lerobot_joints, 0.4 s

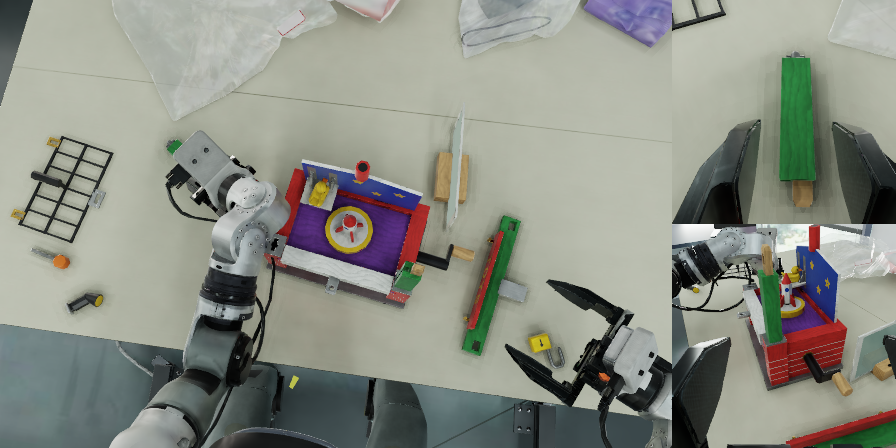R joints -57 -105 98 3 108 -47 77, 233 -220 193, 44 89 -13, 90 -44 -1, 82. L joints -51 2 10 20 -34 32 78, 381 221 49, 41 68 -61, 85 -52 0, 37. Camera 141 -16 837, 24 4 -97, 17 -98 0
{"right_j1.pos": -57.0, "right_j2.pos": -105.3, "right_j3.pos": 97.9, "right_j4.pos": 3.2, "right_j5.pos": 108.2, "right_j6.pos": -46.6, "right_j7.pos": 77.3, "right_grip.pos": 99, "left_j1.pos": -51.0, "left_j2.pos": 1.7, "left_j3.pos": 10.2, "left_j4.pos": 19.8, "left_j5.pos": -33.8, "left_j6.pos": 32.4, "left_j7.pos": 78.5, "left_grip.pos": 45}

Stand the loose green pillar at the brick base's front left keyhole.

{"right_j1.pos": -57.0, "right_j2.pos": -105.3, "right_j3.pos": 97.9, "right_j4.pos": 3.2, "right_j5.pos": 108.2, "right_j6.pos": -46.6, "right_j7.pos": 77.3, "right_grip.pos": 100, "left_j1.pos": -52.7, "left_j2.pos": 3.7, "left_j3.pos": 11.1, "left_j4.pos": 32.5, "left_j5.pos": -32.0, "left_j6.pos": 24.3, "left_j7.pos": 71.2, "left_grip.pos": 54}
